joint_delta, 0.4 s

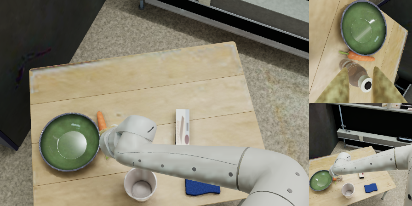R joints 0 32 64 102 -41 36 -46, 491 211 187, 26 42 -87, 72 52 46, 47. Camera 150 13 1317, 39 5 -92, 14 -99 0

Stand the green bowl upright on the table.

R545534500567326452586499
